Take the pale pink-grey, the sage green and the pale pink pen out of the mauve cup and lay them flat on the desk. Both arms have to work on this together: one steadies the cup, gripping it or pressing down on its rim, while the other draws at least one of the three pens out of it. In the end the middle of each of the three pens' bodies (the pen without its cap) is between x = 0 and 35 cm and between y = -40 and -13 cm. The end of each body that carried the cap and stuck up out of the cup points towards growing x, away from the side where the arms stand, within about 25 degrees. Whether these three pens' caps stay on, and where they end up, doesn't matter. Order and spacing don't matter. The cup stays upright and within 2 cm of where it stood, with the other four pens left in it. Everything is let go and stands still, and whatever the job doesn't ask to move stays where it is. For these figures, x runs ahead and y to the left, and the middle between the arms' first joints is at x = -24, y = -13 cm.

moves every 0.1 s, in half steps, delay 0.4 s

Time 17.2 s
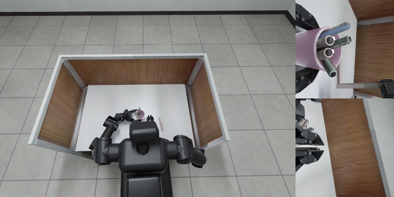C562 R507800364492519598598519504014e590780274 L488841380593531518518500402088e410786294

R514510515489500498490
R505496510
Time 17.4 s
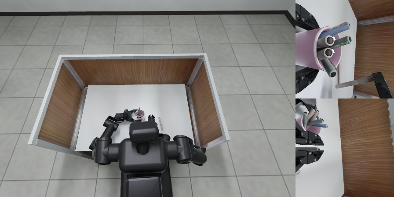C562 R512810368497545589600505501014e591779279 L488841380593531518518500402088e410786294

R497498503
hold
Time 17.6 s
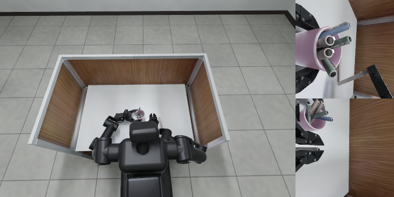C562 R514811372497552585600501503014e592779281 L488841380593531518518500402088e410786294

hold
hold
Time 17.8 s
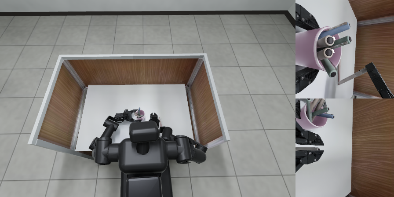C562 R515811373498553585600501502014e591779281 L488841380593531518518500402088e410786294

R506508505493498496490
R512516511486496495490
R528528525474494493490
R543542530460492491490
R562546539451492489490e503488566
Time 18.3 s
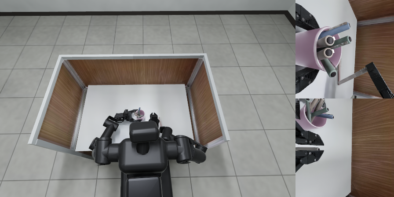C562 R515812372497555583600500503014e591779282 L488841380593531518518500402088e410786294

R569552540446490489490e499482582
R577560534444490493490
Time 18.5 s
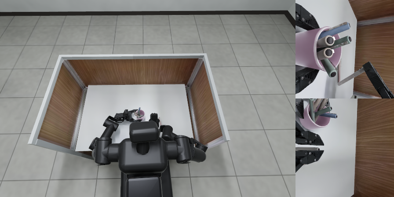C562 R516816373495564576600499507014e592778286 L488841380593531518518500402088e410786294

R587566526444490493490
R582570513450492496490
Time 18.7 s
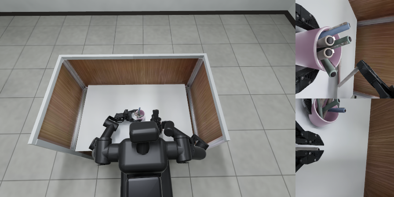C562 R521823374495579562599497512014e593777292 L488841380593531518518500402088e410786294

R567572506460494500490
R544560499475496502490
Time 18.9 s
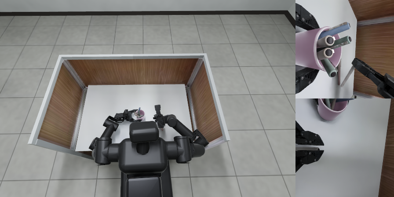C562 R528830376494590542598499517014e593774300 L488841380593531518518500402088e410786294

R524546500485498502490e499488523
R507526501493500502490e501490514
